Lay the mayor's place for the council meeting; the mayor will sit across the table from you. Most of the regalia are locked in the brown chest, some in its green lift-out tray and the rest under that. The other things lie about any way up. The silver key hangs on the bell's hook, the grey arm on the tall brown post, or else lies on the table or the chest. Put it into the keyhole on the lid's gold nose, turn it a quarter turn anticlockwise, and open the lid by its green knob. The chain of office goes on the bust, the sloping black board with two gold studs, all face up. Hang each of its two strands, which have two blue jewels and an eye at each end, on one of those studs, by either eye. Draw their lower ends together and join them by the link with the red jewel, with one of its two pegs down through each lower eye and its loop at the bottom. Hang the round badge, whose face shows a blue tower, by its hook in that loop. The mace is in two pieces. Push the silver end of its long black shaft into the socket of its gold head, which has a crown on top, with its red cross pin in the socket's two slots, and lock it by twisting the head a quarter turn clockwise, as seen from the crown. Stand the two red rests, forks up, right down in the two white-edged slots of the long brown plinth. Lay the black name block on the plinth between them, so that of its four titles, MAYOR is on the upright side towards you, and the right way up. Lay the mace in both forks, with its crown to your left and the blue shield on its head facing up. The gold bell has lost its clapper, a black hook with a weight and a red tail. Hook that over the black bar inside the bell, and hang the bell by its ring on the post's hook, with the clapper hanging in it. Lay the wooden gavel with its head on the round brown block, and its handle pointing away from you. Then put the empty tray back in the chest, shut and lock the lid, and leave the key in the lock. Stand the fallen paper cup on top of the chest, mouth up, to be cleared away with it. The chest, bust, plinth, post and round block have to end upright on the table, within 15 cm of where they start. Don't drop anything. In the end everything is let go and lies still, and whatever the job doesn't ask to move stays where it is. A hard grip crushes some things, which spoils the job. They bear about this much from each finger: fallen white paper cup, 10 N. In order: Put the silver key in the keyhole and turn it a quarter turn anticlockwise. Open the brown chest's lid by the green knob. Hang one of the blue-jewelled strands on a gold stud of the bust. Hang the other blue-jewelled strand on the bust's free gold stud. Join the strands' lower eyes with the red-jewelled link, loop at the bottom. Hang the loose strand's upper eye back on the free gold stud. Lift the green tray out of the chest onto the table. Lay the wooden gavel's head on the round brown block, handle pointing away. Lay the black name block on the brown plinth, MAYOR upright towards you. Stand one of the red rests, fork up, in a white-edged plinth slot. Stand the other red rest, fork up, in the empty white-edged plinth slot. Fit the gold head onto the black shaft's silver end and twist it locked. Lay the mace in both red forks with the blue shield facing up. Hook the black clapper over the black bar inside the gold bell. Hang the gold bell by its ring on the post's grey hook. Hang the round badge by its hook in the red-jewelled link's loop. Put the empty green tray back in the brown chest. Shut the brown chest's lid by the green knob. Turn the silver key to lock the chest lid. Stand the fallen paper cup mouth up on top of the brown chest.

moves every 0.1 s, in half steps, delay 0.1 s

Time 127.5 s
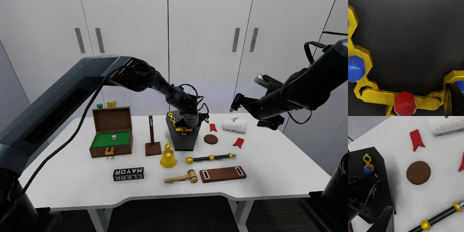C529 R560567372490566574588540476100 L523602411518575564595470509013

L500492504
hold
hold
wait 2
L498502502496498502490
L500502502494496504490
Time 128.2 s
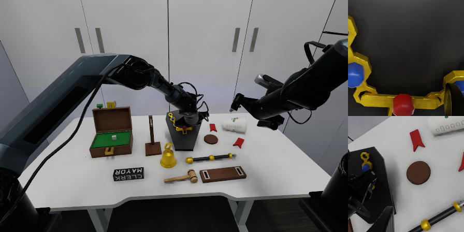C529 R560567372490566574588540476100 L523600412519574565595469508013

L500502504492496504490
L500506502492494506490
L496514500494496506490
L494518498494498506490
L496518496
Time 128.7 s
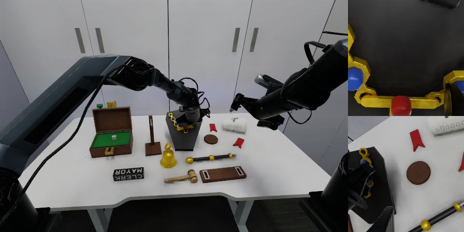C529 R560567372490566574588540476100 L523598413517576563595470511013

L496518496
L496516498
L498512498
L498506498
hold
